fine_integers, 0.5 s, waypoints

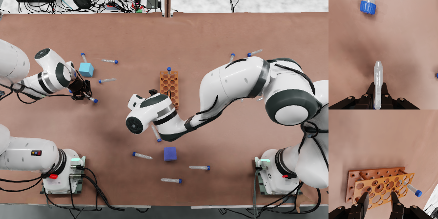R 311 52 119, 63 -21 -75, 77 26 58, 42. L 359 453 34, -11 -20 -97, 87 -49 0, 13. Camera -91 18 1045, 35 1 -94, 0 -100 -1
31141,5181,11891,15522,18896,3358,4211,35858,45341,3448,25963,15222,-3018,1300

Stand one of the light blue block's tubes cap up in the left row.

25514,4058,12027,18837,17646,4666,4171,35781,45714,2075,25712,15858,-2683,15
